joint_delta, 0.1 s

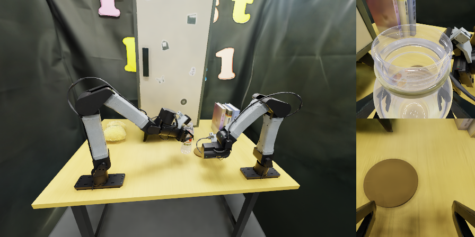R joints 89 96 44 -41 52 89, 138 -168 51, 79 -5 -61, -1 -100 7, 96. L joints -71 87 43 22 -5 -2, 156 -22 167, 38 -84 -38, -91 -40 -1, 60. Camera -511 150 557, 90 -15 -40, -13 -99 7

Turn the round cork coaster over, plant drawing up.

R506595542570567524501 L495377420471496496496
